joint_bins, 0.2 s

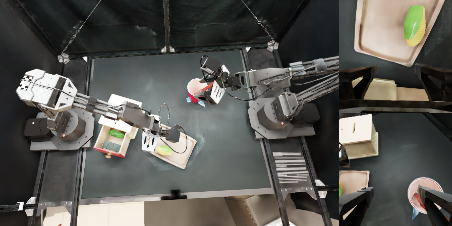R joints 0 -26 40 -29 36 45, 69 -112 222, 26 66 -70, 89 -44 -8, 67. L joints -13 15 15 2 65 -1, -79 98 68, 2 4 -100, -98 20 -1, 66. Camera -305 9 926, 37 0 -93, -5 -100 -2

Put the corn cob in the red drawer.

128 128 128 128 128 128 255 128 128 129 128 128 128 255
